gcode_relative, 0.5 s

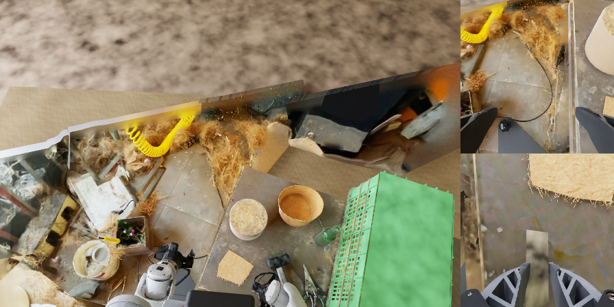R 137 -166 37, 7 20 -98, 94 -35 0, 21. L 264 184 180, 58 -13 -81, -17 -98 3, 82. Camera 59 -8 1447, 46 2 -89, 8 -100 2

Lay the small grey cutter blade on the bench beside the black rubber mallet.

T1 G91 G1 X-1.1 Y-3.2 Z-19.5 A-0.2 B0.1 C0.0 S0.0
